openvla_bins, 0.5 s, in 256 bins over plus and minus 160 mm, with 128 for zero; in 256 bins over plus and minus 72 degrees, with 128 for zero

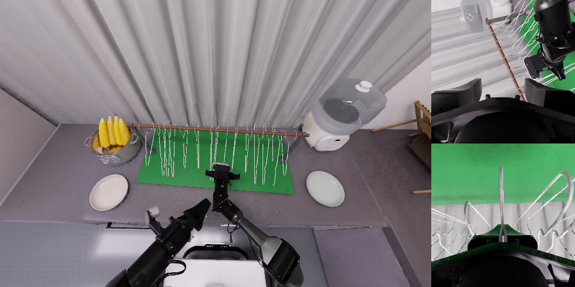R 42 115 769, 12 -50 86, -99 -12 7, 2. L -39 179 412, 59 -45 67, -39 57 73, 60. Camera 865, 0 -53 -85

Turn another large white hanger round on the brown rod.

127 132 139 126 129 128 0 128 128 128 128 128 128 179
